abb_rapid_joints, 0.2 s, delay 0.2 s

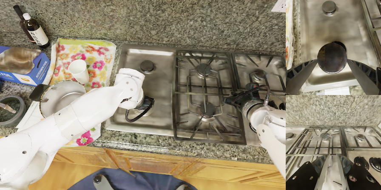R joints 26 -27 -37 -86 113 24 -17, 650 -355 130, 79 3 -62, 4 -100 0, 20. L joints 0 -73 -4 -67 -152 47 73, 594 35 77, 36 -4 -93, -14 -99 -1, 78. Camera 228 -34 773, 50 6 -86, 12 -99 -1
T_ROB_R: MoveAbsJ [26.1,-27.2,-37.4,-86.2,112.9,24.1,-17.2], vmax, fine, tool0;
T_ROB_R: g_MoveTo 20.1;
T_ROB_L: MoveAbsJ [-0.1,-73.0,-3.7,-67.2,-152.0,46.8,73.4], vmax, fine, tool0;
T_ROB_L: g_MoveTo 77.8;

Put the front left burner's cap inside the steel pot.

T_ROB_R: g_MoveTo 19.8;
T_ROB_L: MoveAbsJ [-11.2,-60.0,0.8,-73.9,-164.1,48.6,77.4], vmax, fine, tool0;
T_ROB_L: g_MoveTo 66.0;
